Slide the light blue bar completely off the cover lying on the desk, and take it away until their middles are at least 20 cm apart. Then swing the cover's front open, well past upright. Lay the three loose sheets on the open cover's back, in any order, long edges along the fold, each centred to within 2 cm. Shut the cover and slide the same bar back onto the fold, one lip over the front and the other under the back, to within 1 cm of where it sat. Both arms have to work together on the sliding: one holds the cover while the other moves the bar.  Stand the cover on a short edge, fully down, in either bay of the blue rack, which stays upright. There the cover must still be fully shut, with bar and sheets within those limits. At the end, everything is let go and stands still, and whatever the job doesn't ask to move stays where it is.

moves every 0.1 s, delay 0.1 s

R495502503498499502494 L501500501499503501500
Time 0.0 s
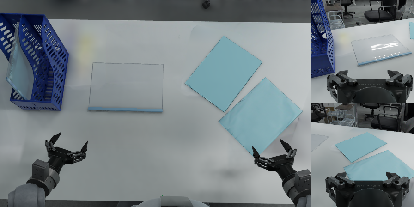C572 R598778301481558579597500524102e589737157 L428777305522560577596502470102e422727159

R490504507496499504494 L503500502499506502500
R481507514493497508483 L505499503497510504490
R474510519490496511486e580479527 L507499504496514505490e451477518
R482505515494497507490e576468519 L503499503498510504492e460476513
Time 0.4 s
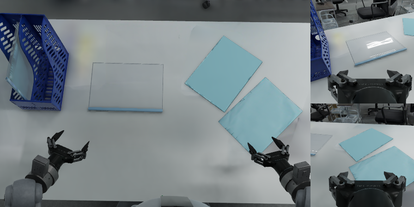C572 R591779308471562573596515526085e604735165 L431776306531564570589505456094e411723164

R480515508490495505483e574463529 L502501501497510504489
R474515514488495510485 L506500502496514504491
R482512511491495506490 L504499504497511504494
R483510513492496506483e542482543 L503500504497510504490e467477522
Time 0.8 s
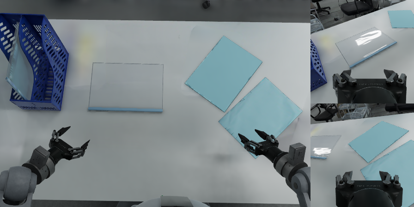C572 R583783312461567563592527528069e628726177 L433776307537569563582508443084e397716171

R475512516489497510485e544481554 L506500503496514505491e462471529
R483510515492497506490 L503500503497511504494
R484510515492496507483 L504500503497511504490
R476511517489496511485e522493554 L506500503497514505491
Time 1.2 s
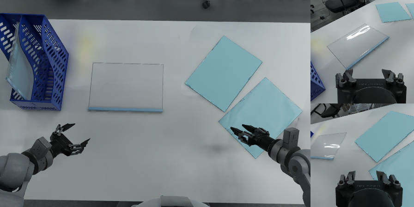C572 R571788318446568550584547527047e641721197 L436776308544574550567509427072e385707183

R485509517493497507490e519489545 L504499504498511504493e478479527
R486510516493497506484 L503499503497511504490e479477529
R476511517489497510486 L505500503496514505491
R483508517492498507490e508495543 L504499505497510504494
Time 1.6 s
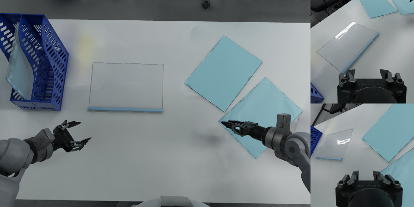C572 R563791324436566540576560524030e646720213 L438775309547579540554510416062e378701194

R485509518493497506490e506492545 L505501505497510504490
R478510519490496510492 L509502506497514504492
R485508518493497507495 L507501507498511503494
R486509518493498506500 L513507510498508503494
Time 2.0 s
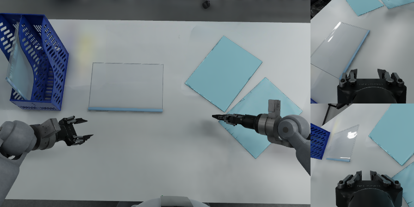C572 R554794331426561528567572519020e647719234 L442776312549583528538509408052e372695212

R478510517490497509500 L523513514497508503494
R482510516492497507500 L522512513498508503500
R486510516493498506500 L519514513498506503495
R484509515492498507500 L524516515498506502500
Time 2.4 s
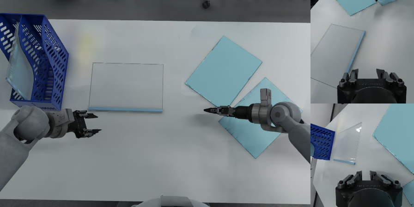C572 R546797336417553518556582511020e644717251 L452781318548585521528508404046e370688231

R482510516492497507500e484489550 L526517516498507502500
R490508512495498504500e488489537 L516512510498505502500
R492508512495498504500 L515512510498504502500
R486507513493498506500 L522516514498505502500
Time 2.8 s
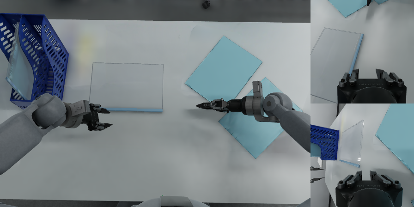C572 R541799341413547512548587506020e639715265 L460786322548586516522506403045e372683248

R482510515492497506500 L526517516498507503500
R490508511496498504500 L515512512499505502500
R497508508498499501500 L516511513499504501492
R497505506497499502500e486494519 L522515515499505502492
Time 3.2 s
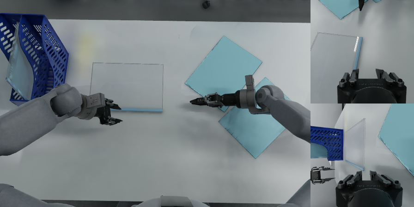C572 R535802345409541506541591501020e631713278 L469791327546588510514504401043e379679266

R493503506497499503500e482493523 L527515518499507503494
R497504505 L517511513499504502500
R500504502 L515509513499503501500
R500500502 L516511512499504501500
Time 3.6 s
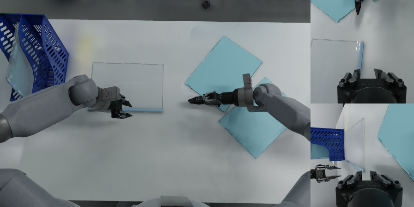C572 R534803346408539504539592498020e627711284 L477796333544590506506503400038e387679280

R500499502e493488512 L517510512499505501500
Re491485514 L513509510499503501500
L511507509499502501500
L508504506
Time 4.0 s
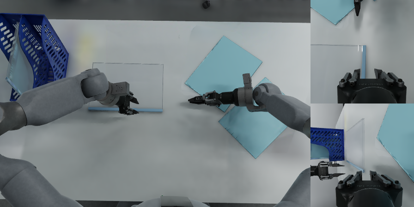C572 R533803346408539504539592499020e625708286 L484800337543590502501502400038e394680288

L506503505500501500495
Re491487513 L506504503500502500495e510495510
Re489485514 L506503503e511494510
L503503504500501501500
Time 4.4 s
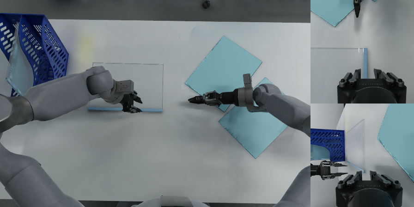C572 R533803346408539504539592499020e624707288 L486801338543590501499502400034e398680291

L503503504
L504503503499501501500
Re490489512 L504503502
Re490489511 L503501502
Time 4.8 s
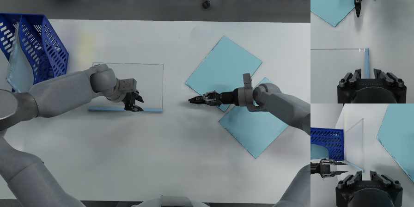C572 R533803347408538505538592498020e623705289 L488802339542591500497501400033e400679294

hold
hold
hold
hold
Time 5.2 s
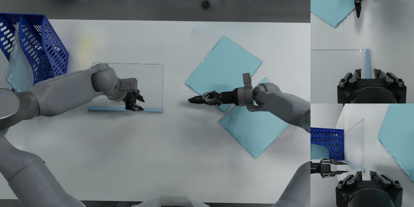C572 R534803346408539504539592499020e621703291 L488802339542591500498501400033e401679294

hold
hold
hold
hold
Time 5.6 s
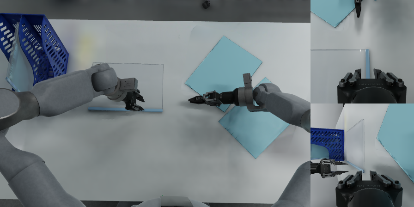C572 R534803346408539504539592499020e621703291 L488802339542591500498501400033e401680295

hold
L504509499
L508516498
L506513497
L505509500
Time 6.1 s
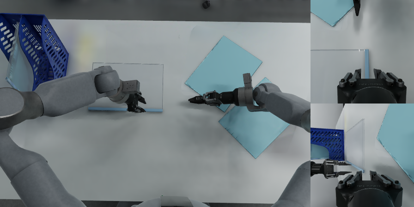C572 R534803346408539504539592499020e621703291 L490807338542591500498501400033e403682296

L505509501
L505509499e510498507
L504508500e510495507
L500505501
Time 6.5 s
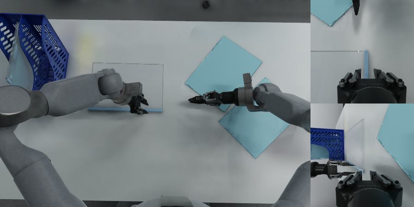C572 R534803346408539504539592499020e621703291 L492810338542591499498501400033e405682298

L499504501
L499505501
L500505500
L499505500e506495504
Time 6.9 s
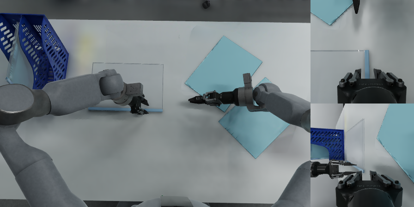C572 R534803346408539504539592499020e621703291 L492812338542591500498501400033e407682299

L500505500e507494505
L498504501
L498503501
L498502500
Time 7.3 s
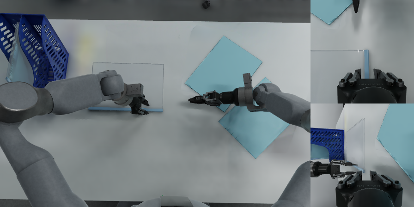C572 R534803346408539504539592499020e621703291 L493813338542591500497501400033e408681300

L498502500
L498502500
L498502499
L498502499
L498502499
L498502499
L498502499
L498502499
L498502499
L498502499
L498502499
L498500499500500500488
L498498499500500500488
L498499498500501500491
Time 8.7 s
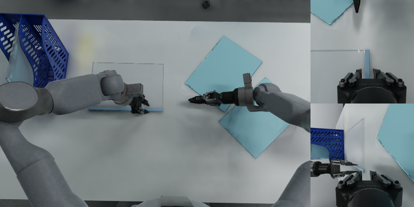C572 R534803346408539504539592499020e621703291 L492813339542591500498501400024e408681300

L499499498
hold
hold
hold
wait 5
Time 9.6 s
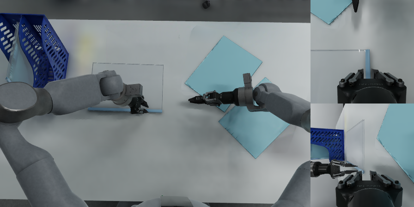C572 R534803346408539504539592499020e621703292 L492813338542591500497501400021e408681300

hold
L501499500500500500479
L501499500500500500479
L500500500500500500487
L500500500500499500487
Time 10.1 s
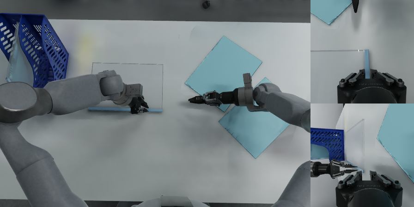C572 R534803346408539504539592499020e621703292 L492813338542591500497501400015e408681300

L500500501500499500487
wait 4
R498501500 L502500496
R497502500 L505500492
R496505500 L511499481
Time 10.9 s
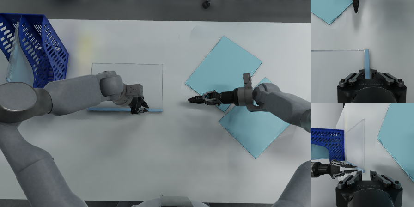C572 R533803347408539504539592499020e620703292 L493813337542591500498501400015e408681300

R495508500e488499509 L514498475500501500490
R493509499e486499510 L517498469e503495501
R494509498 L518498469e504495502
R495507500 L516500468499502500490
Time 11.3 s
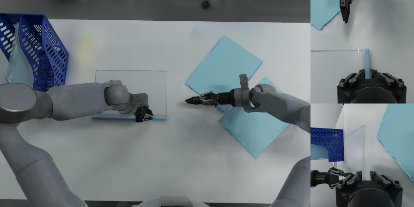C572 R530806347408539504539592499020e617704295 L499812326542591501497502400015e408680300

R495508500 L514500471
R496507499 L511500479
R496505500e490499507 L510500482
R497504500e489497508 L508500485
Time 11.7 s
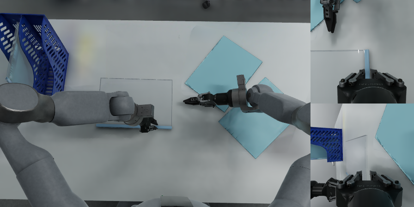C572 R528808347408538505538592498020e614704296 L503812318542591500497501400015e409680301

R498505499 L507500486e508494505
R499503501 L507500489e510493506
R499502500 L505500491
R499503499 L503500492
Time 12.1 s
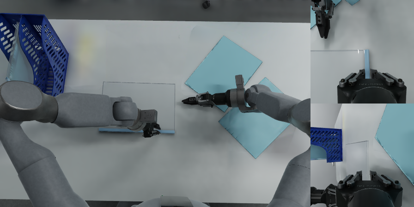C572 R527808347408539504539592499020e612704298 L505812315542591500497501400015e411679302

R499503499e492498505 L502500493
R499503499e491498506 L503501493500501500490
R500503499 L503501493e507495504
R500502501 L503501492e508494504
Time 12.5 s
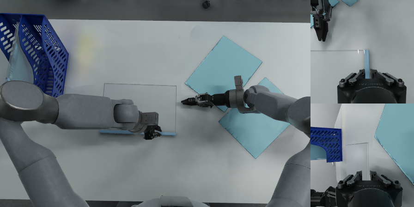C572 R527809347408539504539592499020e610704299 L506813312542591500496501400015e412678302

L502500495
L501500497
hold
hold
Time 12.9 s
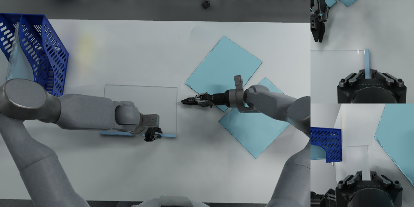C572 R527809347408539504539592499020e609704299 L507813311542591499496501400015e413678303

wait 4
R493501500
R486502500
R486503499
R489502498
R492502499
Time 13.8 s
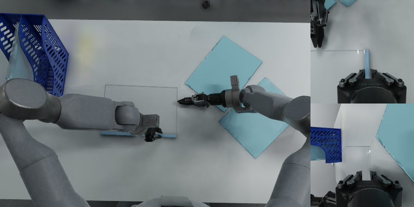C572 R522811347408539505539592499020e608705300 L507813311542591499496501400015e413678303

R493501500
R493501499
R493502500
R492501500
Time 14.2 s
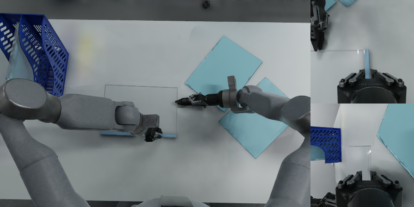C572 R520811347408539504539592499020e607705301 L507813311542591499496501400015e413678303

R492501500
R495500500
R498501500500499500493
R499502500500499500493
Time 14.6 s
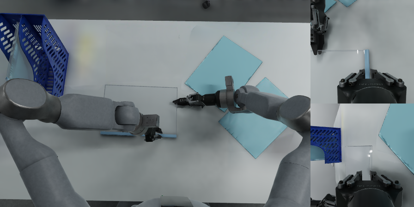C572 R518812347408539504539592499018e605706301 L507813311542591499496501400015e413678303

R500503499499500500490
R501504499499500500493
R501504499500500500488
R500503500500500500492
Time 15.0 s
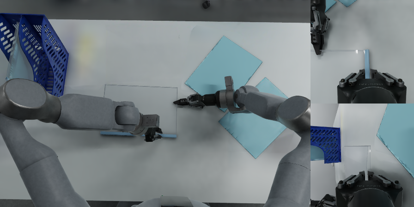C572 R518813347408539504539592498007e605707301 L507813311542591499496501400015e413678303

R500502500500500500494
R500501500500499500494
R500501500500499499494
hold
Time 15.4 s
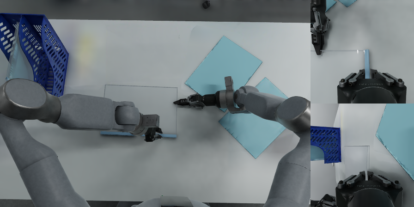C572 R518813347408539504539592498006e604708301 L507813311542591499496501400015e413677303

hold
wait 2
L497499500
L494499500
L486499500
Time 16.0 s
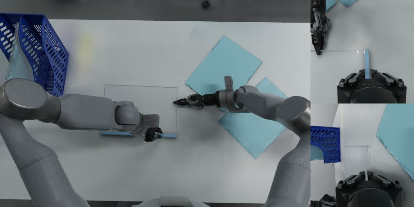C572 R518813347408539504539592498006e604708301 L506812312542591499496501400015e412677302

L480500499499500501490
L469501500
R504501501 L462502500
R504501502 L457504499
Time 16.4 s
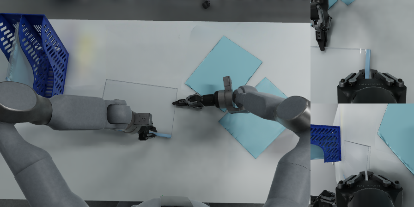C572 R517813346408538502538592498006e604708301 L498811313543590500495503400016e407674298

R505501505 L456505495497499502490
R507501508 L461506493497499502490
R508501508 L463506496
R502501501 L468499504
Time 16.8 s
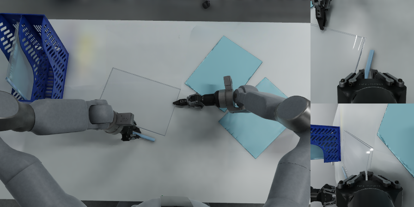C572 R518813347408539503539592499006e604708301 L483812312542591498495500400017e399672291

L469501503
L470500503
L467500503e481501478
L469501504e483503480
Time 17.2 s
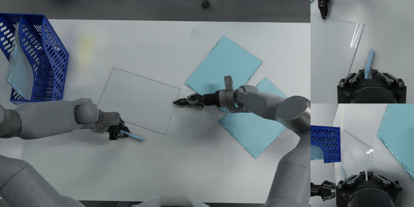C572 R518813347408539503539592499006e604708301 L468812312542591498495500400017e392671283

L470500504
L466499504
L469501503
L470501503
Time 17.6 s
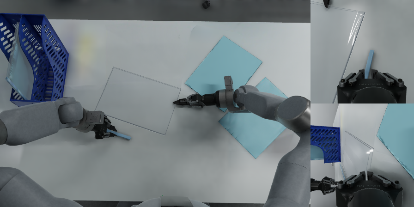C572 R518813347408539504539592499006e604708301 L457812313542591498495500400017e386671277

L466500503
L468500504
L469500503
L466500502
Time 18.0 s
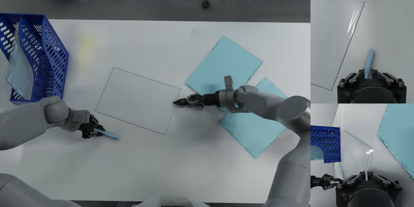C572 R518813347408539504539592499006e604708301 L446812313542591498495500400017e382671271

L469501502499499501490
L469500503e490507483
L465499503500498500490e488508479
L469500503
